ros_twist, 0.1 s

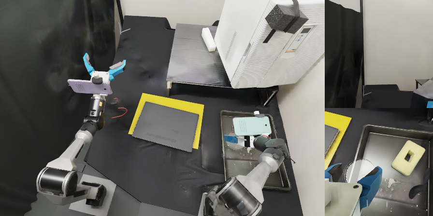R 292 -375 97, 56 7 -82, 15 -99 1, 86. L 525 256 351, 96 -3 28, -3 -100 -1, 135. Camera -111 -40 969, 53 3 -85, 8 -100 1

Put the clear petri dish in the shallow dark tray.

right_twist: {linear: {x: -0.037, y: -0.146, z: -0.056}, angular: {x: 0.04, y: -0.02, z: -0.21}}
right_gripper: {position: 0.081}
left_twist: {linear: {x: 0.000, y: 0.000, z: 0.000}, angular: {x: 0.00, y: 0.00, z: 0.00}}
left_gripper: {position: 0.135}
